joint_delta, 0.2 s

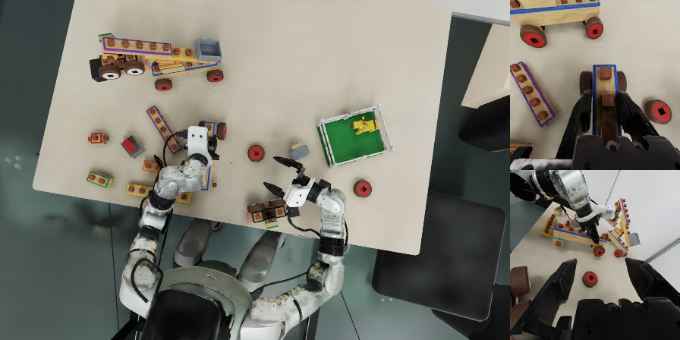R joints -43 -50 26 24 37 -25 66, 328 -83 154, 21 96 -20, 88 -10 45, 71. L joints -48 20 -7 -1 -81 61 73, 388 113 84, 73 6 -68, 15 -99 7, 31. Camera 268 -50 935, 7 1 -100, 25 -97 0

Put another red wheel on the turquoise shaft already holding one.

R500500500500500500500501 L511496473507549477483469
